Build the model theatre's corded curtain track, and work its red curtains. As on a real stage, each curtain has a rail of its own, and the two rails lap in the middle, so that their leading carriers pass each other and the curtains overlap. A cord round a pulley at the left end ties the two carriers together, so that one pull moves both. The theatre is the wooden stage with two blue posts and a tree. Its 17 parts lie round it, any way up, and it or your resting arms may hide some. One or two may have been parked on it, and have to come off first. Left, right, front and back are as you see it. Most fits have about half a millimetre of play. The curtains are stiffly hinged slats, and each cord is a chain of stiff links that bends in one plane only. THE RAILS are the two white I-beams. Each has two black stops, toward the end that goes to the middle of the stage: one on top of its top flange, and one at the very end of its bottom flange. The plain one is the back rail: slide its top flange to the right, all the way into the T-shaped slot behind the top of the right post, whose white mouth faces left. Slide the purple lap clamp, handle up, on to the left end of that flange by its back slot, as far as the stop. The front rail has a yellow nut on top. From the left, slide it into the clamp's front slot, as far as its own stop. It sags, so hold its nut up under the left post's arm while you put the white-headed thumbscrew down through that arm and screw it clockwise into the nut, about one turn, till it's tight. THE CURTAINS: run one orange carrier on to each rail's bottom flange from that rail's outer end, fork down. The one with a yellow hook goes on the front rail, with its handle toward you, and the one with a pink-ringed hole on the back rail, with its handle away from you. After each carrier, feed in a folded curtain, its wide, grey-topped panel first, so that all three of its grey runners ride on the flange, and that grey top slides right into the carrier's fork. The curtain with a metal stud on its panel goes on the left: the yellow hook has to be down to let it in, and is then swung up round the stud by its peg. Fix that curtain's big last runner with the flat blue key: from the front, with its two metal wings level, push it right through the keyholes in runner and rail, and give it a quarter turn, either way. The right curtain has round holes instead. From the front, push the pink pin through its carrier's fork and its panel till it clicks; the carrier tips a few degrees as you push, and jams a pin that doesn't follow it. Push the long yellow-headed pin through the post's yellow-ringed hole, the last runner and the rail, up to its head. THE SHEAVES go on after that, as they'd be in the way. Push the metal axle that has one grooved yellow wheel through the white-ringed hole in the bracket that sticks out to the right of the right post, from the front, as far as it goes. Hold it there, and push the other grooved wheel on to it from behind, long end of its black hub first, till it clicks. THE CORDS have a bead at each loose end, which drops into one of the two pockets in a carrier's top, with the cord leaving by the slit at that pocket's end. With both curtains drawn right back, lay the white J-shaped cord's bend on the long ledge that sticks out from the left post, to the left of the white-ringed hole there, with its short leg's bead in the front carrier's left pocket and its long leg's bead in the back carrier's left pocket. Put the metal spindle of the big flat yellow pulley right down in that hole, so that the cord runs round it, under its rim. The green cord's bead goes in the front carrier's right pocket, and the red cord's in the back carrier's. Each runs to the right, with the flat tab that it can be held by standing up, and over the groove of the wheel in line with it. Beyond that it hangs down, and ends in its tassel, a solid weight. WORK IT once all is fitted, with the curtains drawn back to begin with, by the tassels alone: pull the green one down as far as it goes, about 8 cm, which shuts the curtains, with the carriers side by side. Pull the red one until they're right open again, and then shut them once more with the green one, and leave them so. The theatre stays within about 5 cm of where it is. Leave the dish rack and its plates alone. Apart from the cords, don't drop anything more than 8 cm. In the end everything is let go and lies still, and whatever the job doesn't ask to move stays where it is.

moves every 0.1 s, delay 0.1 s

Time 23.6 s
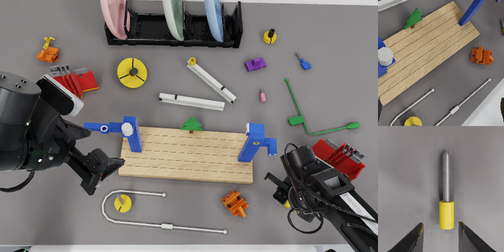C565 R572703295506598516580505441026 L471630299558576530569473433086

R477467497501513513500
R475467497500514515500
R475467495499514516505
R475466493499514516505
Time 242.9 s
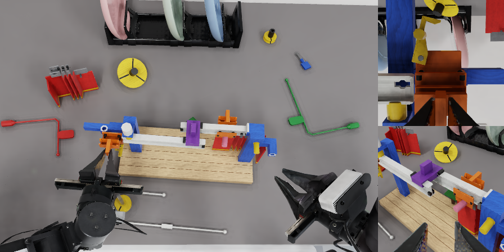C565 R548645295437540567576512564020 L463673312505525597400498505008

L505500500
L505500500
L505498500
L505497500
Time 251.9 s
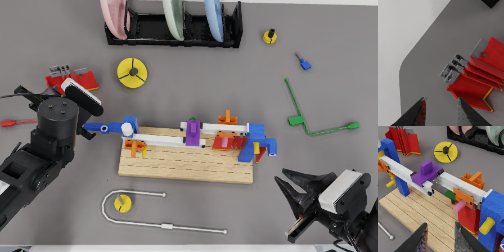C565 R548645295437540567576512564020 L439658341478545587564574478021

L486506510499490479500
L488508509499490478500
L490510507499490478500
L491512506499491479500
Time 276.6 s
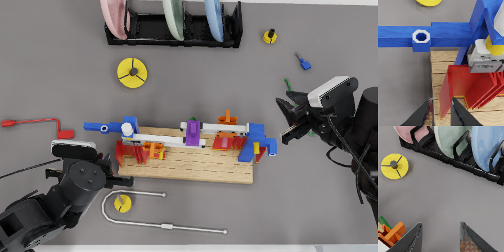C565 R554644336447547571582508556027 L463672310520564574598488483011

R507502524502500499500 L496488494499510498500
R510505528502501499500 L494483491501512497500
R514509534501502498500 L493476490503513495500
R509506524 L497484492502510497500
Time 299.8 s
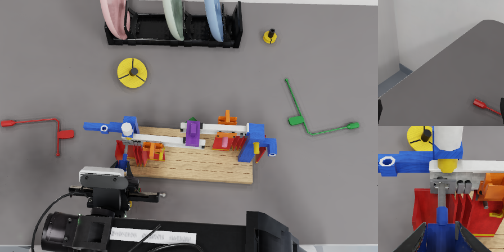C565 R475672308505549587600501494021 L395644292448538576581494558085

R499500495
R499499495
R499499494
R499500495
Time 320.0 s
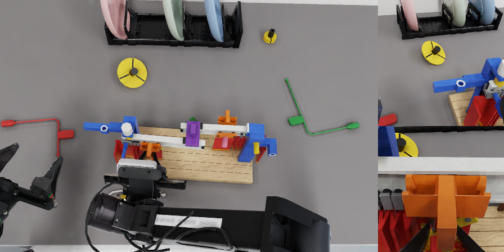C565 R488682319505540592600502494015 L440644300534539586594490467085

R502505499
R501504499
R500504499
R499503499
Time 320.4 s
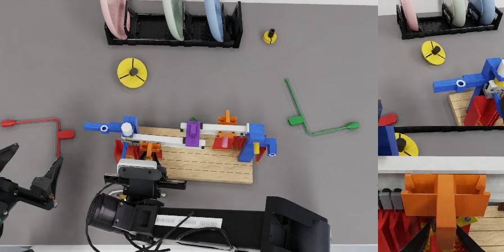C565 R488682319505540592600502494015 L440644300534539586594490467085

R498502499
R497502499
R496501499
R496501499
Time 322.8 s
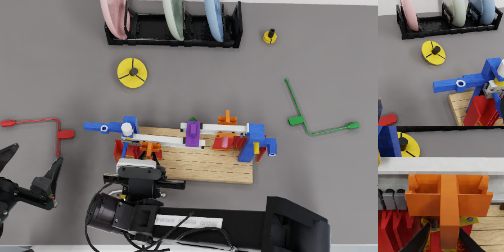C565 R488683319504541591600503494015 L440644300534539586594490467085

R507499501501501497500
R507497502502501497500
R507497502502501497500
R507497502502501497500
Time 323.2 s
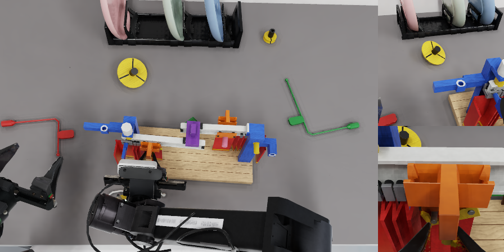C565 R488684318503543590600503495015 L440644300534539586594490467085

R506497502502502497500
R506496503503502498500
R506496503503502498500
R505495503503502498500
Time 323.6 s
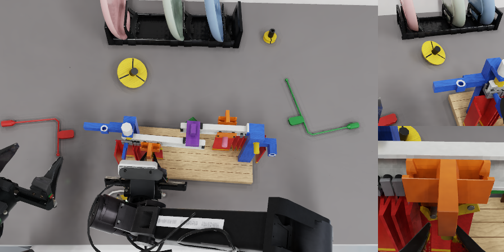C565 R488684318503543590600502496015 L440644300534539586594490467085

R504496503502502499500
R503498502
R501498501
hold
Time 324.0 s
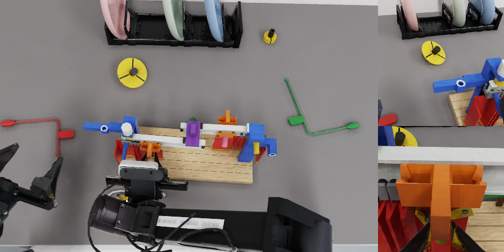C565 R489683318504542591600501495015 L440644300534539586594490467085

hold
R500499500500500500486
R500499500500500500486
R500500500500500500494
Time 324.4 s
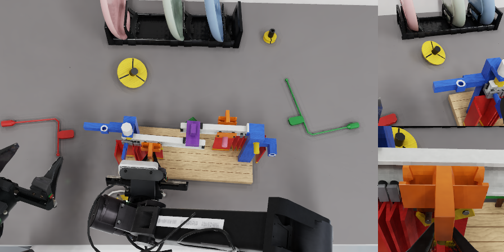C565 R489683318505541591600501495007 L440644300534539586594490467085

R500500500500500500494
R500500500500500500494
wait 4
R502500500
R505500500
R507500499
R508500499
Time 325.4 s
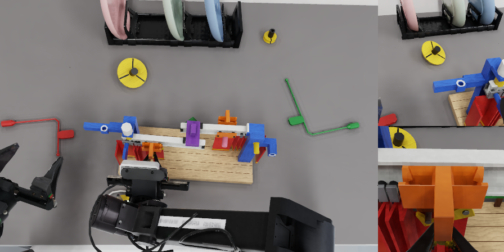C565 R490683318504542591600501495007 L440644300534539586594490467085

R506500500
R503500500
hold
hold
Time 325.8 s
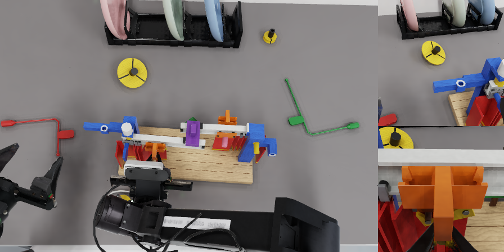C565 R491683318504542591600501495007 L440644300534539586594490467085

hold
R501500500501500500514
R501500500501500500514
R501500500500500500511
hold
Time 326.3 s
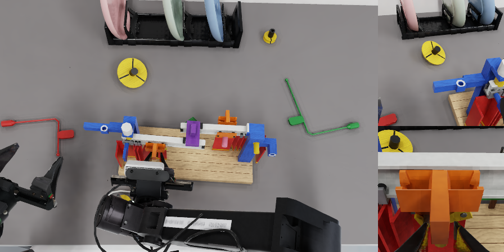C565 R492682318505541591600502494019 L440644300534539586594490467085

hold
hold
hold
R499498493
R498495487
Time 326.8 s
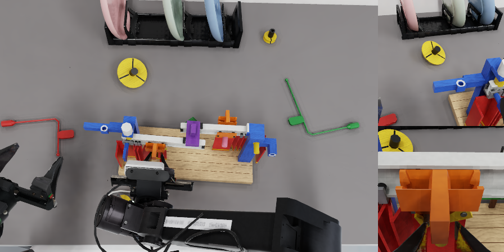C565 R492683318505541591600501495020 L440644300534539586594490467085

R498494483498499500500
R499494482498499500500
R502501481494496499507
R502506478491492499507
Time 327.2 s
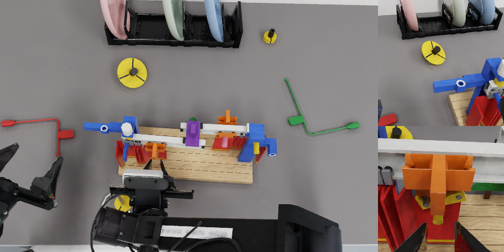C565 R492681312504544590600499497022 L440644300534539586594490467085

R503514481488488498511
R503520485487485497508
R500520487488482498511
R497516487490481499508
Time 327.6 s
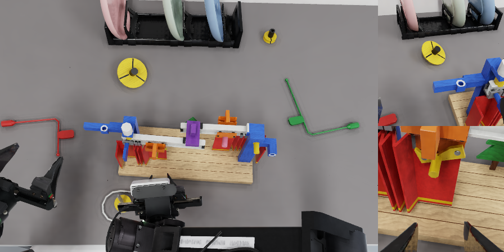C565 R494687305492557582599497512035 L440644300534539586594490467085

R494512486493479500511
R493510485495478501508
R490508486497478502510
R487506487498478503507
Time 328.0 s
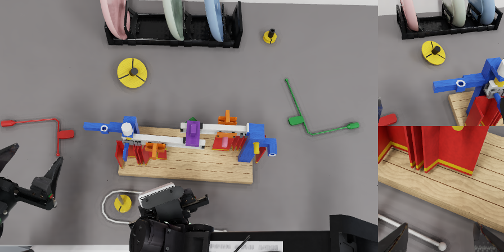C565 R494693300473565571593498538049 L440644300534539586594490467085

R484505487500478504507
R482505487501477505500
R479504488502477506500
R478502490503479506500
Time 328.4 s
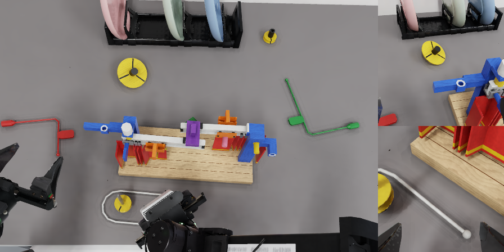C565 R490697295453565560579501562057 L440644300534539586594490467085

R482498494502486506500
R484498495503488505500
R485499495503489505500
R486499495503490505500
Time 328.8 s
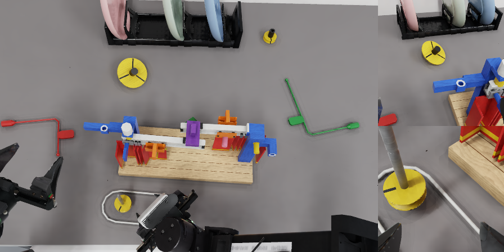C565 R484699293440561551566502575057 L440644300534539586594490467085

R487497496503491505500
R488496496504491506500
R489495496505491506500
R488494496505491506500
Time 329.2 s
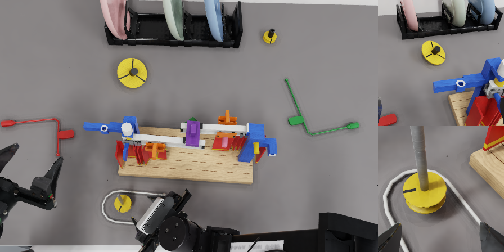C565 R481699291432557546557502582057 L440644300534539586594490467085

R489493497504492505500
R493495497502495504500
R496496498501498503500
R497497499
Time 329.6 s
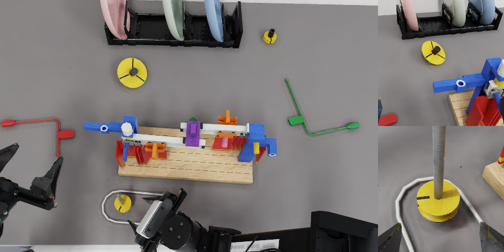C565 R479699290427553543551500586057 L440644300534539586594490467085

R497496500
R497497500
R498497499
R498498499
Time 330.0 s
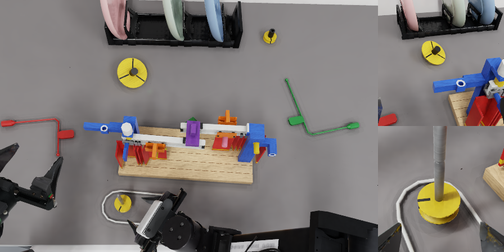C565 R479698290426552543551501586057 L440644300534539586594490467085

hold
hold
R492504504
R486507508
R484507508501499501500
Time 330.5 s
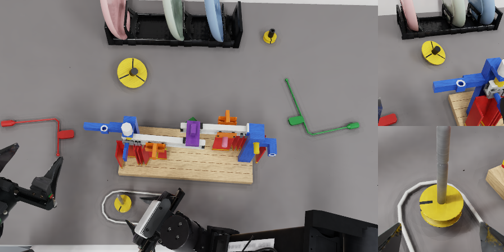C565 R477699291426552543551501586057 L440644300534539586594490467085

R489503506
R491502504
R491502505
R491503505
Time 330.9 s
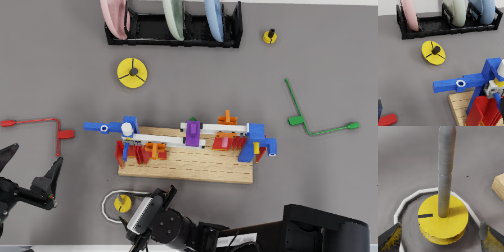C565 R473701293425551543550501587057 L440644300534539586594490467085

R493502504
R494502503
R493502503
R493503504
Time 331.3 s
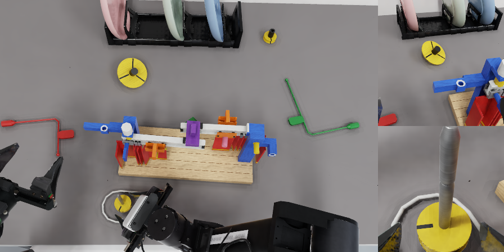C565 R471703294425551543550501587057 L440644300534539586594490467085

R494502504
R496502502
R498500501
hold
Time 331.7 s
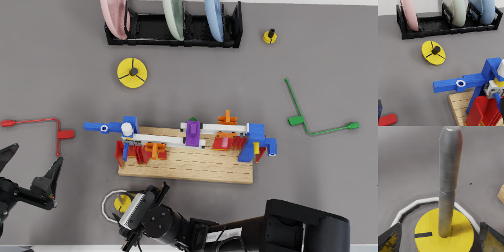C565 R469704295425551543550501587057 L440644300534539586594490467085

hold
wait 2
R499499500500500500460
R499500500500500500460
R500500500500500499460
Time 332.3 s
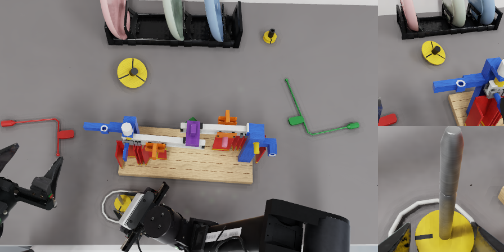C565 R469704295425551543550501587041 L440644300534539586594490467085

R500500500500500499463
R500501500500500500463
R501501500500500500463
hold
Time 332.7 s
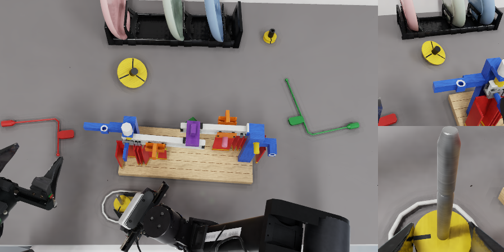C565 R469703295425551543550501587039 L440644300534539586594490467085

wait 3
R500488500
R501475500
R500467500
R499466500
R500481500
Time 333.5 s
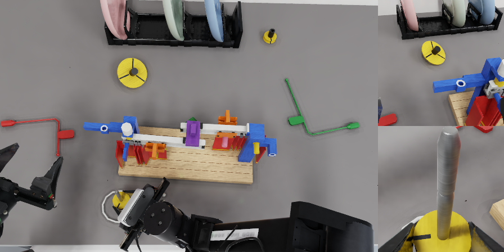C565 R469695296425551543550501587039 L440644300534539586594490467085

R500492501
hold
R499498501
R499497501
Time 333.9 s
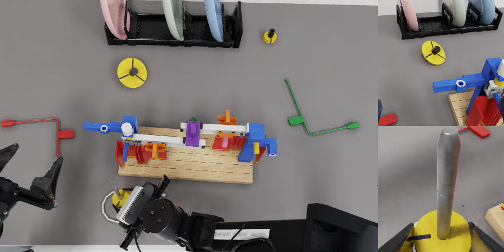C565 R469692296426552543550500587039 L440644300534539586594490467085

R498497501
R499497501
R499498501
hold
hold
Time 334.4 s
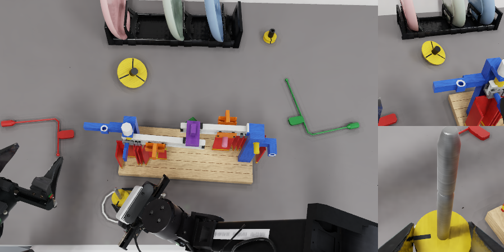C565 R469692296426551543550500587039 L440644300534539586594490467085

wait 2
R503496502495502500490 L509488500498501496484
R505493504490504500490 L517475500496502492484
R506491504487506501490 L519468500494501489491
R505497502490504501490 L509482501495498493500
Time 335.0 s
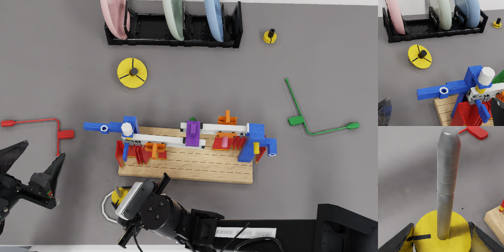C565 R470689297427554542552506585039 L445637300540539583592484463071

R507498500490504500490 L509484500495498493484
R508495501488505500490 L515478499494499491484
R509491503486506501490 L519470499495500489491
R507496501490504501490 L510482500496498492500
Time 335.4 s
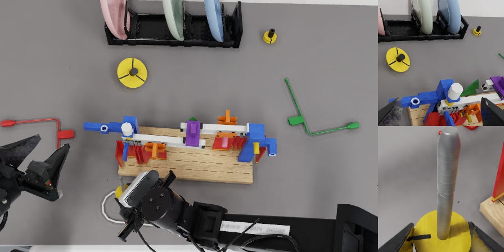C565 R472687298429558539558517580039 L451628299546539580588472462055

R508498500490504500490 L511483499496498492485
R510495500489506500490 L517478496495499491485
R511490500487507501490 L521472496496500489491
R508494500490505501490 L510484499497498493500
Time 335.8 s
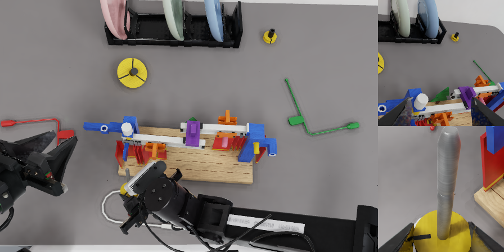C565 R476684299431563537563527573039 L458618298553537577584461461041

R509496500490505500490 L514489496496498493488
R512494499488506500490 L524488492495499491488
R514490499487507500490 L529485491494498489493
R515490498487508501490 L529493491494496490500
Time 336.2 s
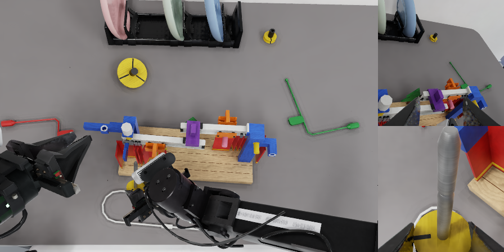C565 R480681299433567534568536564039 L467612294558535573578450462029

R516491497486508500490 L530502490495496491500
R516490497486508501490 L531506490495496492500
R511493497491505501490 L519504496497496494500
R509492497491504501490 L516503490498496494500
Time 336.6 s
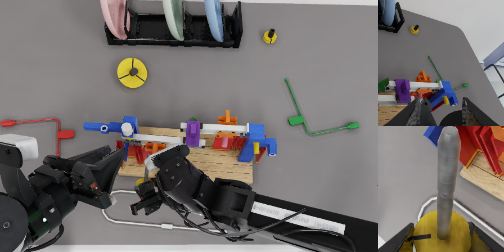C565 R485677299436570530573545551039 L479613290561534572573441466028

R509488498488504503490 L519504482499497493500
R510484499487506504490 L524507477499498493500
R507490498491504503490 L514505487500497495500
R504485498489503505490 L503501498500497497500
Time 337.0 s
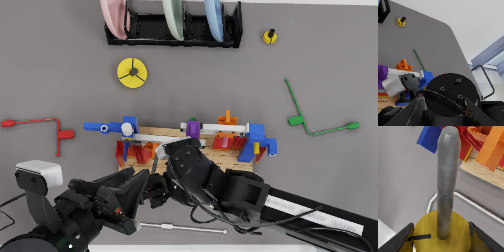C565 R488673299435571525574554540039 L487615282564531571568435467028

R503476499485503509490 L498499503500497499500
R500466501483502514490 L498500502
R497464500484501516490 L499500501
R497463499485499516490 L498501502
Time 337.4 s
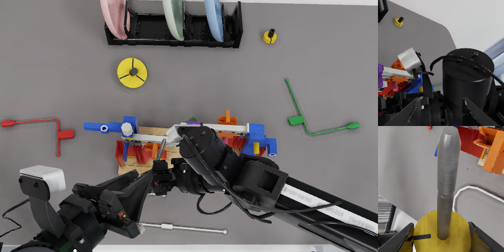C565 R489663300427566517568569526039 L488614282563529572567433469028

R498461499486497516490
R499471498490497512490
R502472497491497511490
R503467498491497512490
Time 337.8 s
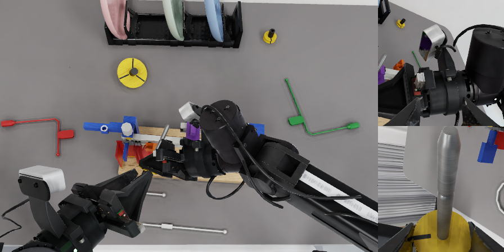C565 R488651301416553507554583515039 L488615282562529572568433469028

R503466498492496512490
R505465496492495512490
R507464495492494512490
R508463495493494513490
